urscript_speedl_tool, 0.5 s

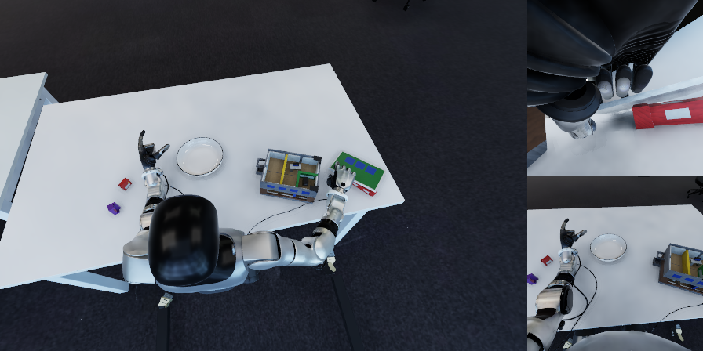R 259 800 479, -5 76 65, -44 57 -70, 27, tips -12 -77 133, -12 -117 132, 0 -81 80, 14 -82 76, 29 -85 72. L -387 713 560, 54 -24 81, -84 -9 54, 88, tips -18 37 135, -21 148 127, 0 80 79, 14 84 74, 31 84 74. Camera 831, 0 87 50, 100 0 0

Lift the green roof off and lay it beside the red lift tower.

speedl(in_tool([-0.058, 0.008, -0.106, -0.01, -0.15, -0.33]), a=5) # right
rq_move(169) # right
set_thumb([0.000, 0.000, 0.000]) # right
set_index([0.000, 0.000, 0.000]) # right
set_middle([0.000, 0.000, 0.000]) # right
set_ring([0.000, 0.000, 0.000]) # right
set_little([0.000, 0.000, 0.000]) # right
speedl(in_tool([0.000, 0.000, 0.000, 0.00, 0.00, 0.00]), a=5) # left
rq_move(0) # left
set_thumb([0.000, 0.000, 0.000]) # left
set_index([0.000, 0.000, 0.000]) # left
set_middle([0.000, 0.000, 0.000]) # left
set_ring([0.000, 0.000, 0.000]) # left
set_little([0.000, 0.000, 0.000]) # left
